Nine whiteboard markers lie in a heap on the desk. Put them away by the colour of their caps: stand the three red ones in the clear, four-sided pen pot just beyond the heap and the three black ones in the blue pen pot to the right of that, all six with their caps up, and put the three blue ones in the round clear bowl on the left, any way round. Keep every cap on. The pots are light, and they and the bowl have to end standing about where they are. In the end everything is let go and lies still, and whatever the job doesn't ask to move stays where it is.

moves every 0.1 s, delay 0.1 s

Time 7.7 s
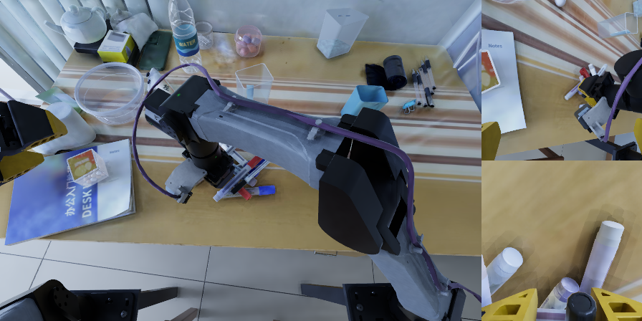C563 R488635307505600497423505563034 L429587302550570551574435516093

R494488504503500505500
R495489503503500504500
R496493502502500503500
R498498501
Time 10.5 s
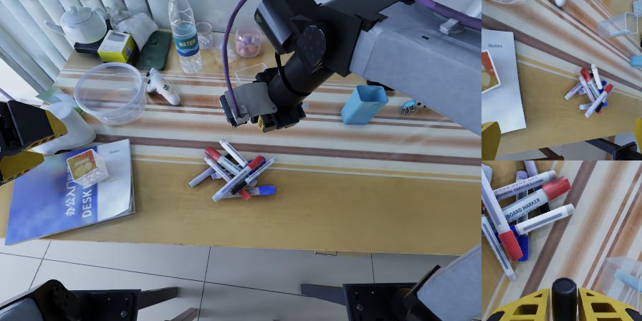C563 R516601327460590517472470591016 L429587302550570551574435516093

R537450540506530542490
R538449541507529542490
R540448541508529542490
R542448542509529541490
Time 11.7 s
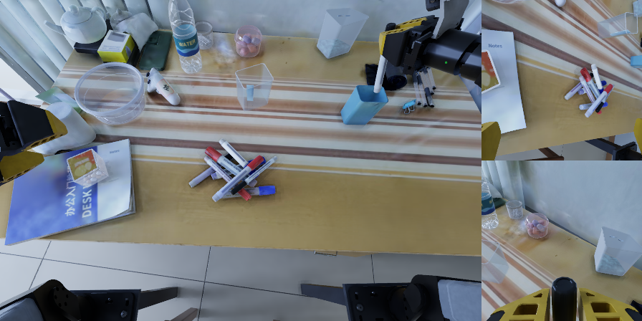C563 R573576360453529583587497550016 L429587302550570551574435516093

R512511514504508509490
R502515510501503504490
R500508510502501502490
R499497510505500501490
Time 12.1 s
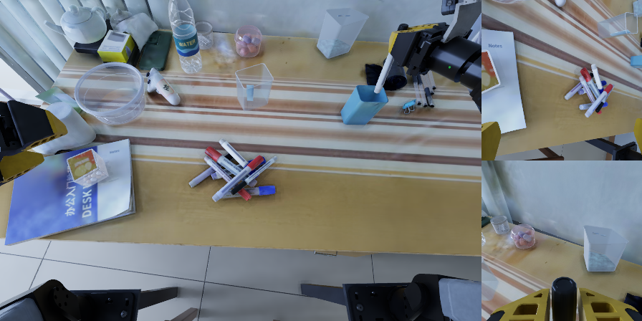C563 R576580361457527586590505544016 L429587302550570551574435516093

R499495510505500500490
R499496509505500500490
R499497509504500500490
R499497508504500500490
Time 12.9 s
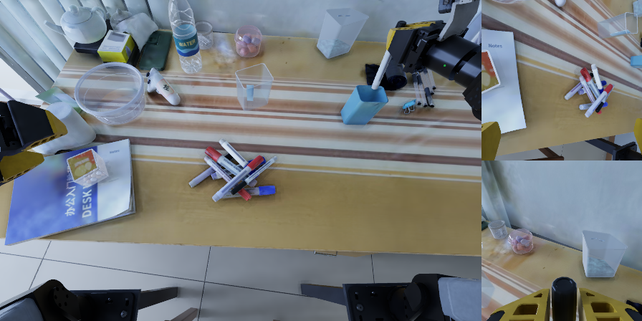C563 R576580363457524587590503544016 L429587302550570551574435516093

R501498500
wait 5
R499502502502500500490
R498505503504500500490
R497511502504500500490
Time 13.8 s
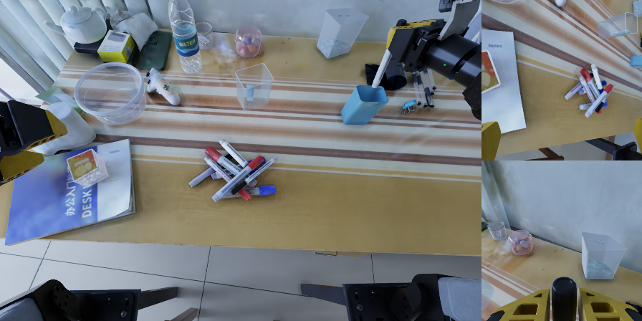C563 R576578364457521588590502543016 L429587302550570551574435516093

R497521500
R496528498502499501490
R496529498503500500490
R496533497504500500490
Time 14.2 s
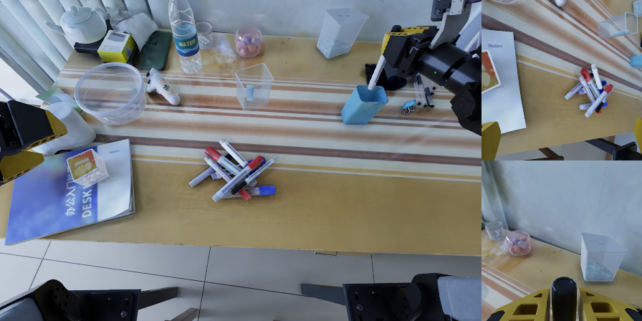C563 R576585364457519588590500544016 L429587302550570551574435516093

R495536496504500500490
R496540495502500501490
R497542495500500501490
R499537494498500501490
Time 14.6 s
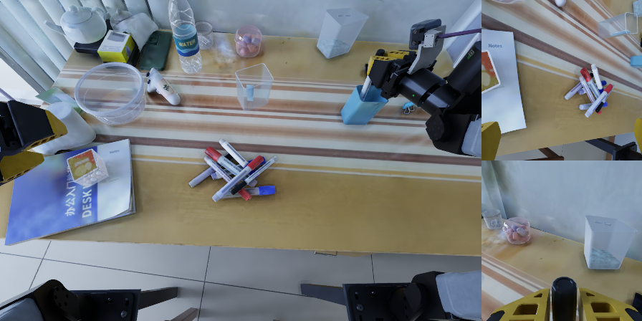C563 R574599362457520588590500544016 L429587302550570551574435516093

R500532494496500502490
R500519494497501502490
R500511495
R500507496
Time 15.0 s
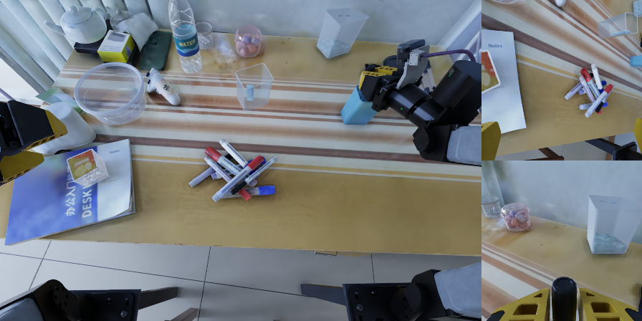C563 R574605362457522588590502544016 L429587302550570551574435516093

R500507496
R500508496
R500508496
R500506498
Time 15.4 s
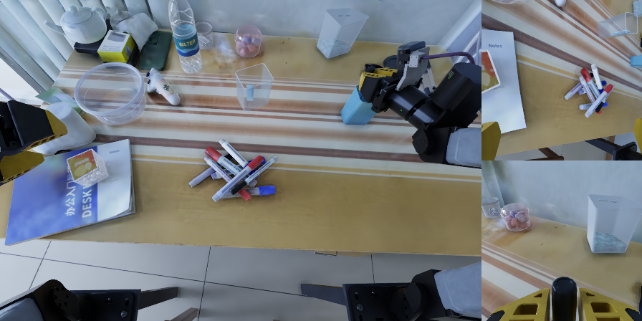C563 R574606361457522588590503543016 L429587302550570551574435516093

R500503499
hold
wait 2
R500500500500499499514
R500500500500499499510
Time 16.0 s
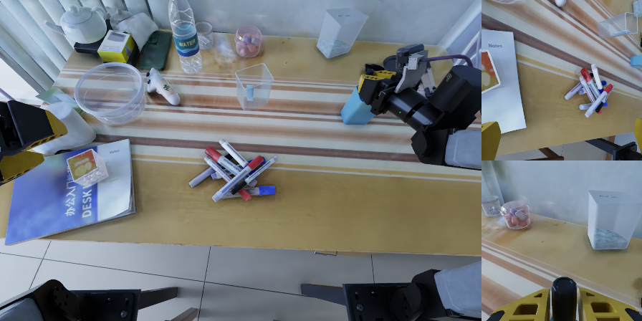C563 R574607361457522588590504543017 L429587302550570551574435516093

R500500500500499500508
hold
hold
hold
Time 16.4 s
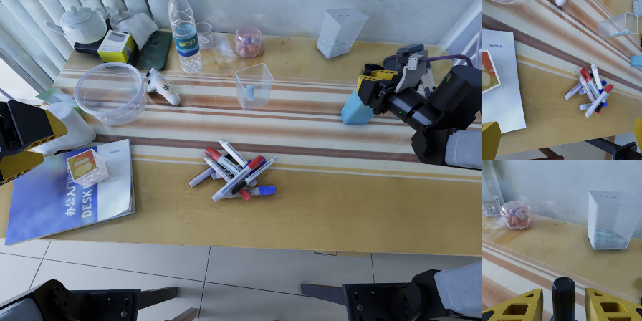C563 R574607361457522588590504543026 L429587302550570551574435516093

R501502489495500500500
R501504478491501501500
R497510460480508503500
R494510447473515503500
R489511445465523503500
R483519446458528504500
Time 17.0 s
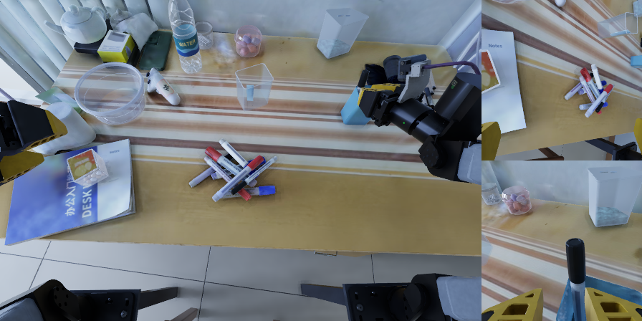C563 R571606348464536586593512534026 L429587302550570551574435516093

R481523450455530505500
R484519454455532504500
R483505459458532504500
R481497459460532504500
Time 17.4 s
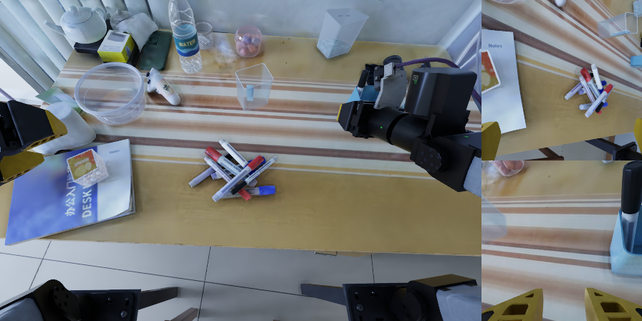C563 R559610337478568570597525506026 L429587302550570551574435516093

R478497457459531505500
R476505454456531505500
R473509451453530504500
R471507449452530504500
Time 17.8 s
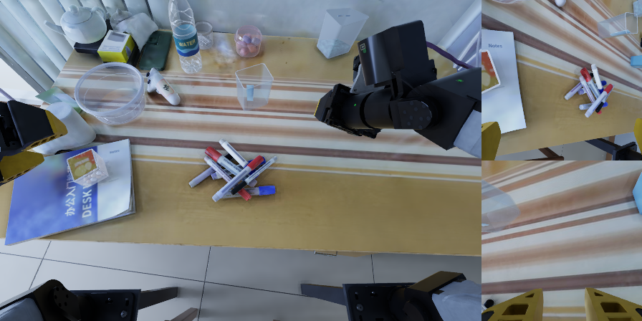C563 R545607330485587546592529474026 L429587302550570551574435516093

R467503450451530504500
R463500449449530505500
R460501452450528506500
R458501454450527506500
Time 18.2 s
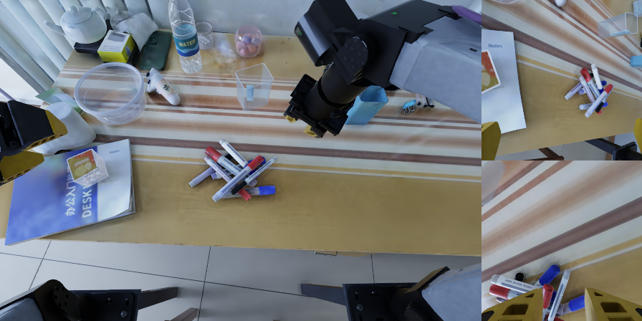C563 R531608325485597517582522446026 L429587302550570551574435516093

R459506462459522505500
R458509470468517504500
R474511474480508500500
R488511479489502498500
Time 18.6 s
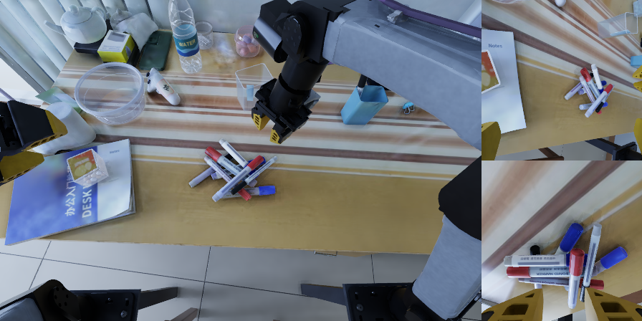C563 R514614321478597488569507428026 L429587302550570551574435516093

R500504483493500497500
R504501486494501497500
R505501486494501497500
R506501486494501496500
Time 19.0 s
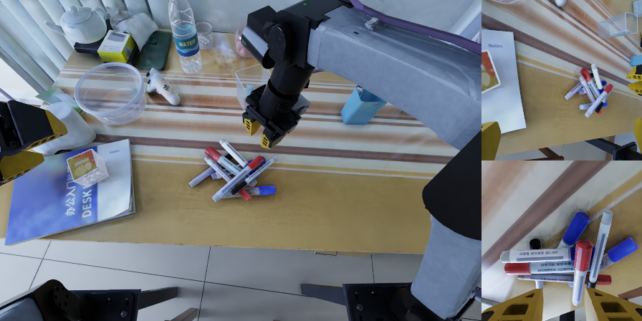C563 R513614321477597488569507427026 L429587302550570551574435516093

R506501486494501496500
R506501486494500496500
R506501486494500497500
R506501487494500497500
R506501488495500497500
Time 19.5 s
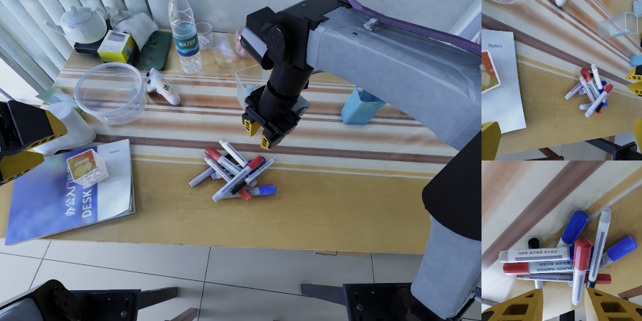C563 R513615319479597486568504427026 L429587302550570551574435516093

R504499492496500498500
R502499495
R501499498
hold
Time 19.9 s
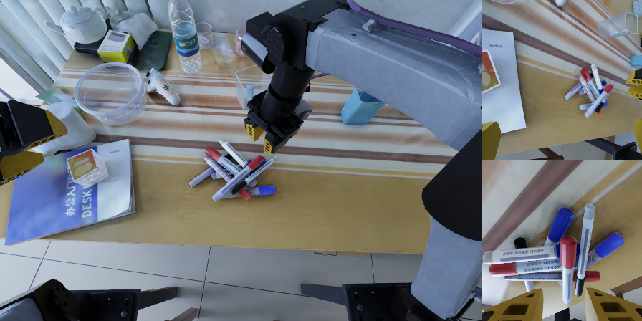C563 R514615317481597482568500427026 L429587302550570551574435516093

hold
R499499502
R499499502
R499499502
R499499502
R499499502
R499499502
R499499502
R493506503504500502500
R487512505506499503500
R484524503506499503500
R483533501507499503500
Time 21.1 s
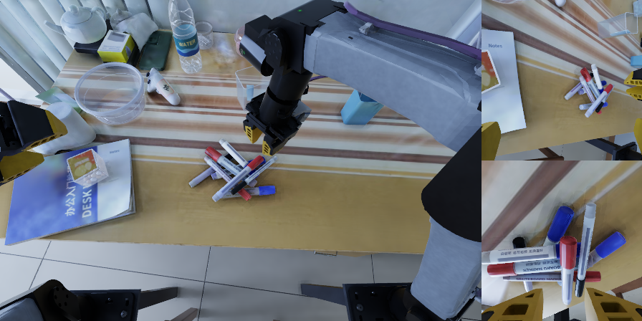C563 R513617316480596482569501428026 L429587302550570551574435516093

R487536499505500502500
R491533499504501502500
R496524502503501501500
R501519502502502500500
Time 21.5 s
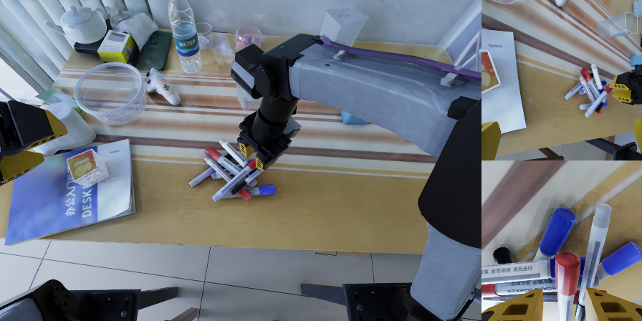C563 R511627313481596482570500428026 L429587302550570551574435516093

R501513503
R501510503
R501508504
R501507504
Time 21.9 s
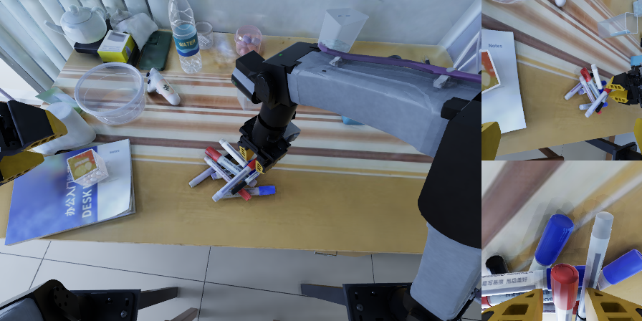C563 R511628313481596482569500428026 L429587302550570551574435516093

R501507504
R501507504
R501505504
R500503503
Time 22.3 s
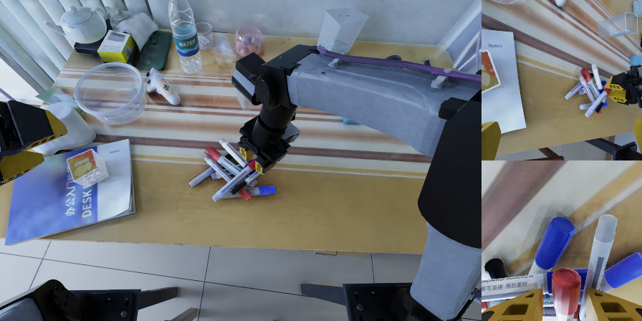C563 R511630313481596482569500428026 L429587302550570551574435516093

R500502502
hold
hold
hold
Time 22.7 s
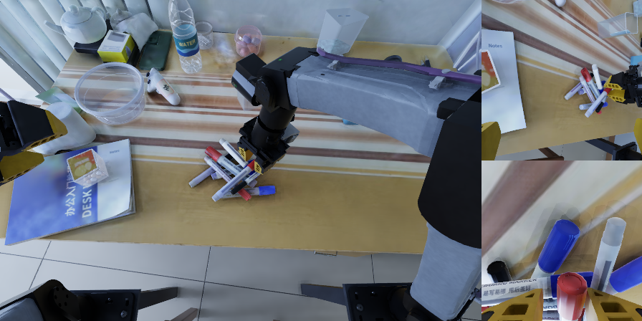C563 R511630313480597483569502427026 L429587302550570551574435516093

hold
R501500500500499499475
R501500500500499499475
R501500500500500499485
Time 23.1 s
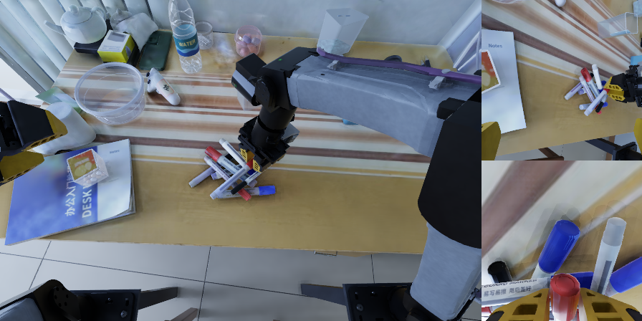C563 R511630313480597483569502427016 L429587302550570551574435516093

R501500500500499499485
R501500500500500500485
R507490496497499497490
R513480493495499495490
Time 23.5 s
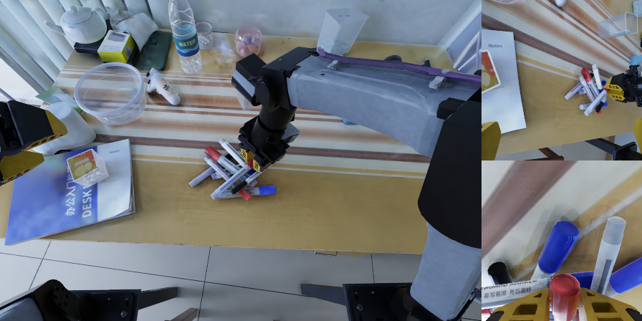C563 R511630313481597483569501427016 L429587302550570551574435516093

R514463500499494493490
R513449510504489493490
R508441530517479492490
R506441543526470489490
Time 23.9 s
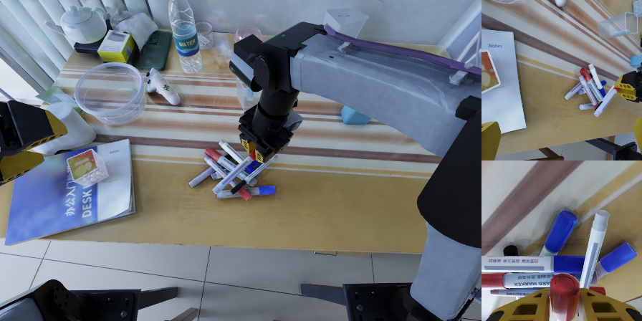C563 R511617318485598490574504433016 L429587302550570551574435516093

R505445554532467488490
R506449561536466487490
R503451563537466488490
R500449567538467489490
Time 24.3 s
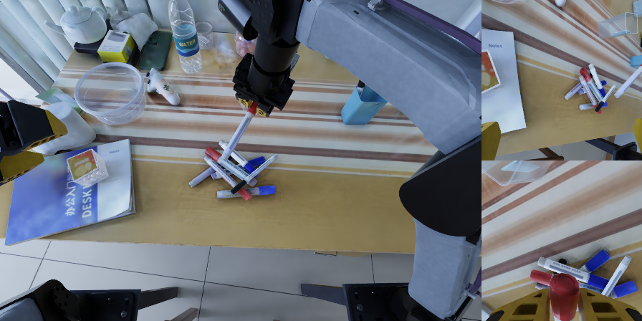C563 R511600336490597521591517463016 L429587302550570551574435516093

R493446571541466491490
R488443577544467493490
R486440578546467494490
R483434579548467496490
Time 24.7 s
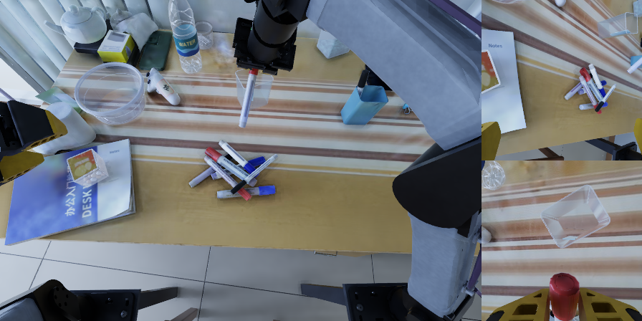C563 R509590354486587548599516500016 L429587302550570551574435516093

R482433579549468497490
R483433577549469497490
R486448568543473498490
R487464560537476499490
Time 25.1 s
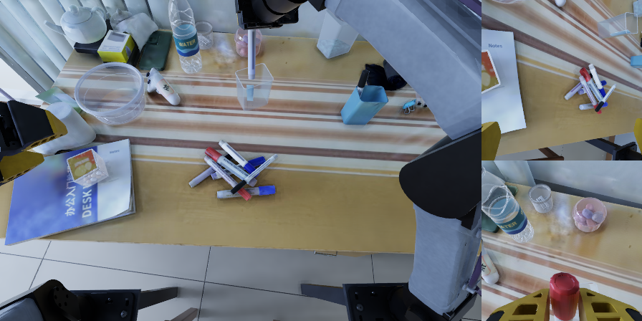C563 R507576375472564572595506532016 L429587302550570551574435516093

R488493536522484499490
R489512516510490500490
R488506505506493502490
R488489504507494504490
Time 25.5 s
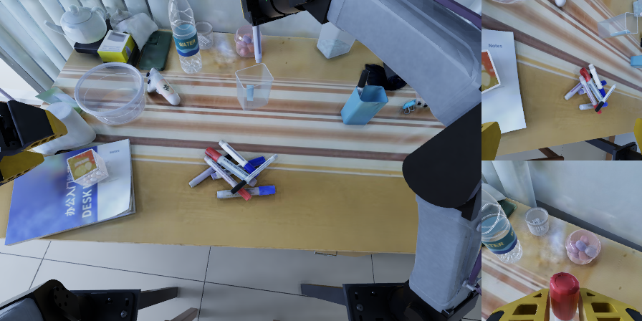C563 R509585381469562573591498540016 L429587302550570551574435516093

R487473507511495506490
R488470507511496507490
R489471507511496506490
R489473506510496506490
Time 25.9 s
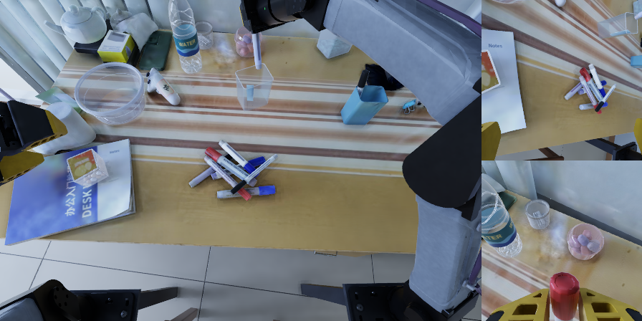C563 R508585382468560573591498542016 L429587302550570551574435516093

R491475505509497505490
R493479503507498504490
R495483501505499503490
R497486500504499502490
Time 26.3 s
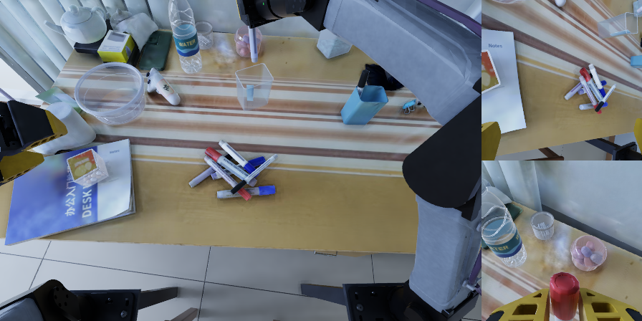C563 R506582383464555575590499544016 L429587302550570551574435516093

R498489499503499502490
R499491498
R500493497
R501493497
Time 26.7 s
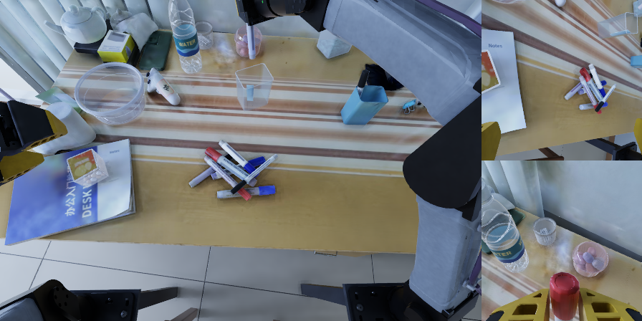C563 R505580383463553576590499544016 L429587302550570551574435516093

R501494498
R501498499
hold
R501503500
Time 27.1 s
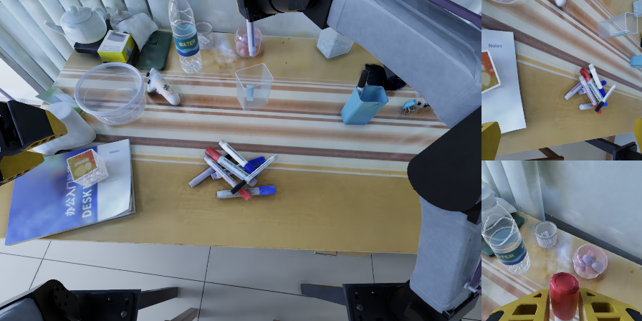C563 R505578383462552577590499544016 L429587302550570551574435516093

R501503500
hold
R500502501
hold
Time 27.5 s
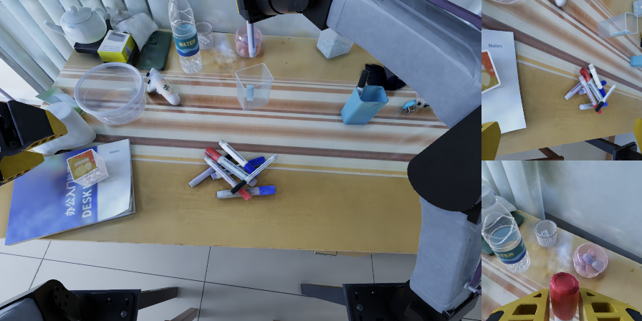C563 R506579383463552576590499544016 L429587302550570551574435516093

hold
R497495494501501499490
R493490487503501499490
R491488476504500499490
R491486469505500499490
R499493479504502498490
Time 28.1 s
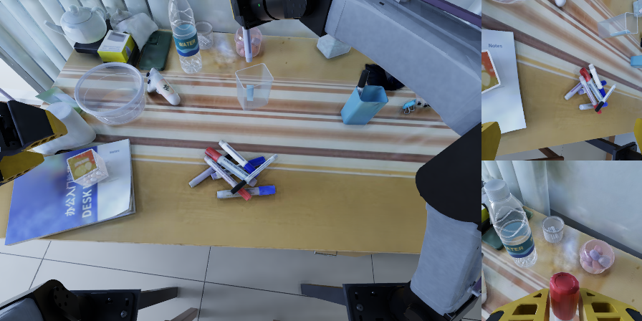C563 R502578375460553575588498548016 L429587302550570551574435516093

R506502491502503498490
R509506502501504498490
R509509504500504498490
R508504505501504498490
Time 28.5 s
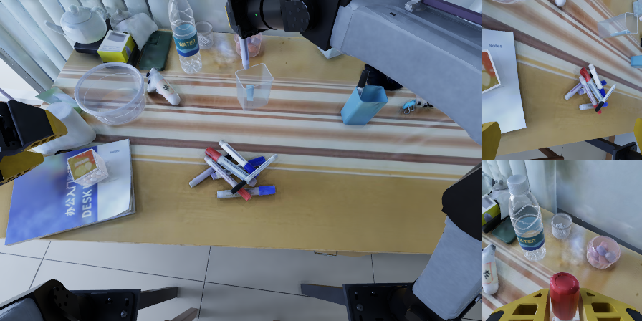C563 R501578371460552575587498548016 L429587302550570551574435516093

R507503505501504498490
R507502505501504499490
R507502505501504499490
R506502504501503499490
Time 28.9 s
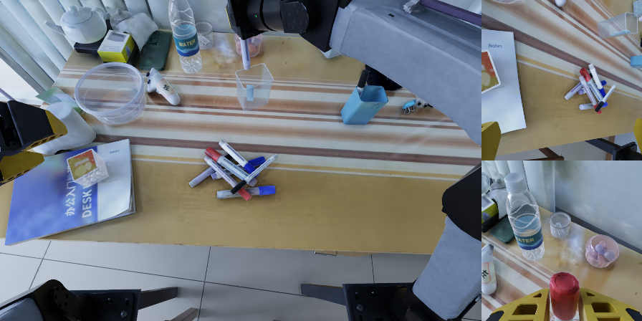C563 R502578372461552576588497547016 L429587302550570551574435516093

R504502503
R503501502
R502500502
R501501501
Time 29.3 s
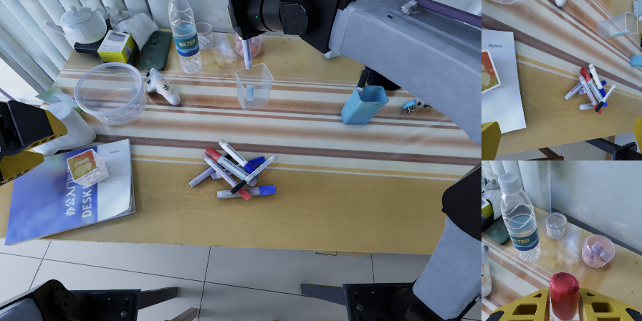C563 R502578372463552577589496546016 L429587302550570551574435516093

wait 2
R500503501502500501490
R499506501504499502490
R497512499504499502490
R495510497505499502490
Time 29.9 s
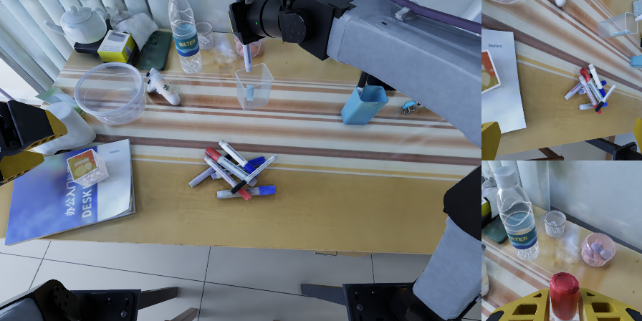C563 R503584372463552577589496546016 L429587302550570551574435516093

R493507498506499503490
R491506497507499504490
R491514497507499504490
R489522495506499504490
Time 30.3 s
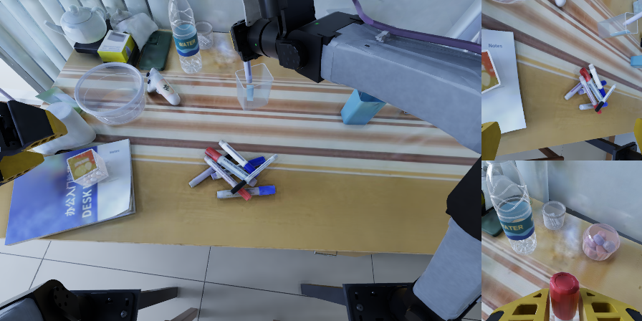C563 R503592372463550578589495545016 L429587302550570551574435516093

R489529493504499503490
R488532492503498502490
R492530494500499501490
R497530495497499499490
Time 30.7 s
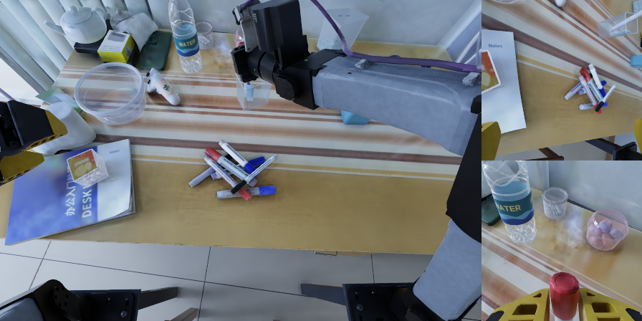C563 R503603369463549579589495545016 L429587302550570551574435516093

R496522498497500499490
R496519498497500499490
R495518499497500499490
R495518499497499499490
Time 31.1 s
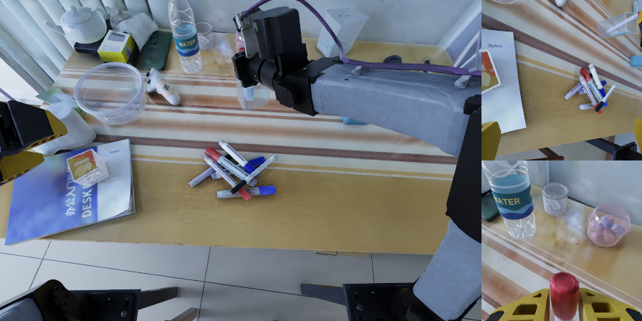C563 R504603369463549579589495545016 L429587302550570551574435516093

R495519498497499499490
R495519498497499499490
R495519498497499499490
R496516497497499499490
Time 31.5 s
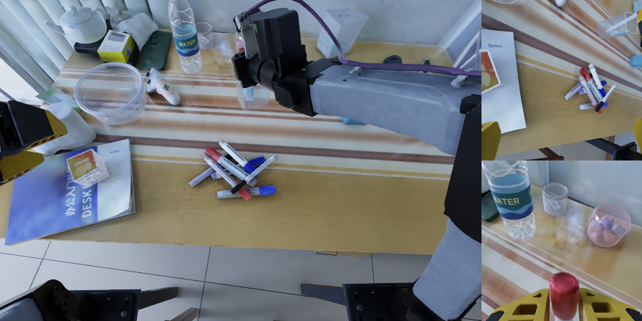C563 R504606369463549579589495545016 L429587302550570551574435516093

R496509497
R497501498
R498498499
R499498500
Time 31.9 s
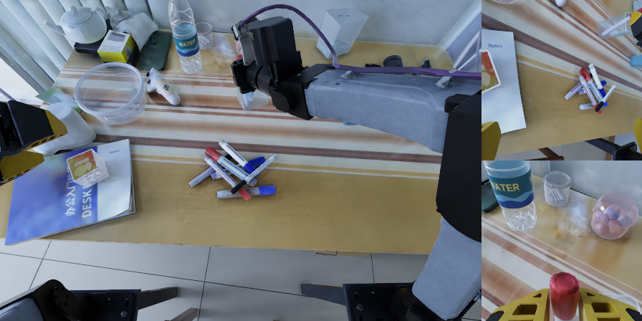C563 R503608368463551578589495545016 L429587302550570551574435516093

R499498500
hold
R499498500
R499498500
R499498500
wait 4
R500499500500500500514
R500498500500500500510
R500498500500500500508
hold
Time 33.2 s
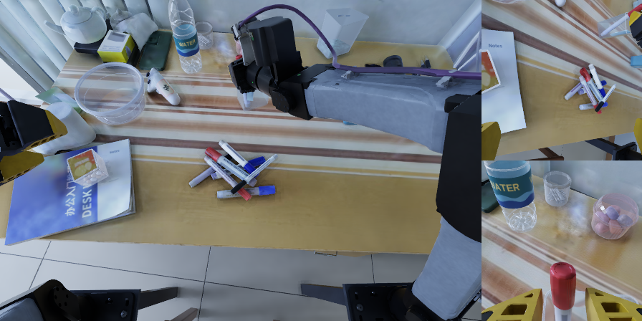C563 R503608368463551578589495545026 L429587302550570551574435516093

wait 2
R500496488499499498500
R501493476497497495500
R504493454494489487500
R510491436492482479500
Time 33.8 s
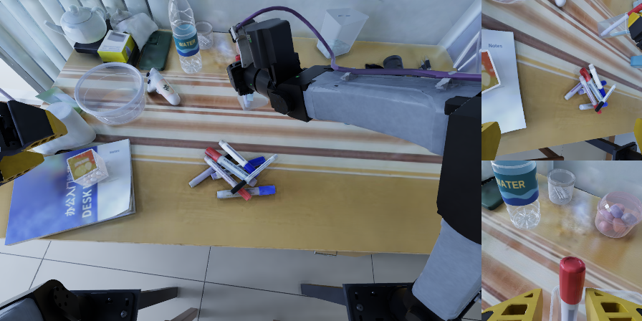C563 R502609364462554575587494548026 L429587302550570551574435516093

R513492430491471470500
R514498429489462463500
R515508433487459459500
R515512435486459458500
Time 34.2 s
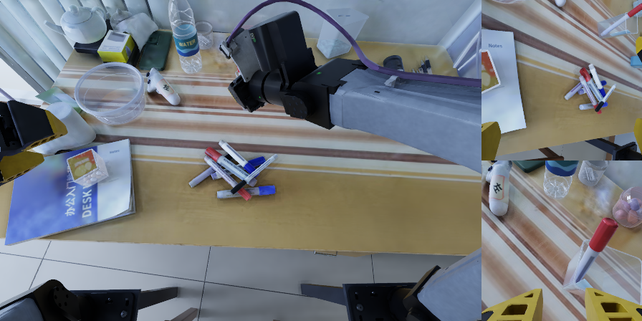C563 R504605346460569560565476572026 L429587302550570551574435516093

R513504439488460460500
R513498440489460462500
R515498441489460462500
R517502442488461461500
